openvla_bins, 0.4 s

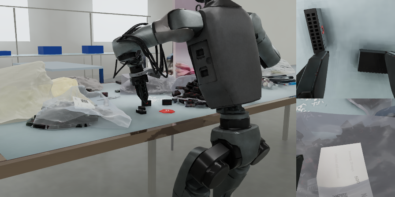R 278 -176 1313, -71 52 48, 49 -13 86, 82. L -17 3 1159, 22 95 22, 26 16 -95, 47. Camera 242, 0 -98 -18

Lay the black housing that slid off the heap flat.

128 128 128 128 128 128 255 131 126 136 132 123 109 149
